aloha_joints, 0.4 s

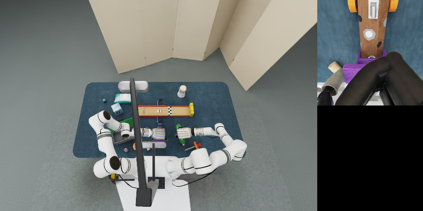R joints 14 -84 47 -67 -25 -69 -166, 258 -193 76, 9 7 -99, -21 98 5, 47, tips -20 91 125, -34 135 145, -32 80 87, -42 81 67, -56 83 55. L joints -76 -83 5 -103 92 35 25, 208 -16 98, -21 1 -98, -2 -100 -1, 87, tips -1 77 137, 9 157 145, 18 80 84, 35 78 77, 50 82 63. Camera -43 -29 1260, 43 1 -90, -2 -100 -2
[-1.318, -1.449, 0.091, -1.797, 1.610, 0.608, 0.443, 0.84, -0.001, 0.077, 0.137, 0.009, 0.157, 0.145, 0.018, 0.080, 0.084, 0.035, 0.078, 0.077, 0.050, 0.082, 0.063, 0.243, -1.468, 0.826, -1.171, -0.431, -1.199, -2.906, 0.46, -0.020, 0.091, 0.125, -0.034, 0.135, 0.145, -0.032, 0.080, 0.087, -0.042, 0.081, 0.067, -0.056, 0.083, 0.055]

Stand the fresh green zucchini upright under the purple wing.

[-1.318, -1.449, 0.091, -1.797, 1.610, 0.608, 0.443, 0.68, -0.001, 0.076, 0.137, 0.009, 0.156, 0.145, 0.018, 0.080, 0.084, 0.035, 0.078, 0.077, 0.050, 0.082, 0.063, -0.066, -1.717, 0.831, -1.109, -0.305, -1.216, -3.021, 0.27, -0.020, 0.091, 0.125, -0.034, 0.135, 0.145, -0.032, 0.080, 0.087, -0.042, 0.081, 0.067, -0.056, 0.083, 0.055]
